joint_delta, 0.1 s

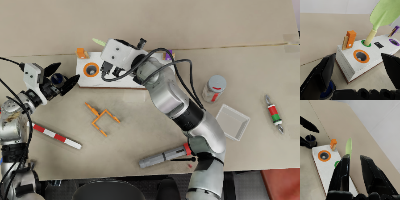R joints -80 -28 34 11 26 50 26, 424 44 240, 63 65 -42, 77 -49 41, 17. L joints -35 43 5 18 -36 36 -45, 402 183 126, 75 -61 -26, -55 -79 27, 75. Camera 79 -54 924, 29 0 -96, 1 -100 0

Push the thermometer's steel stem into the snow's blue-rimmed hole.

R589430427335540537463501 L561479550341468588660485
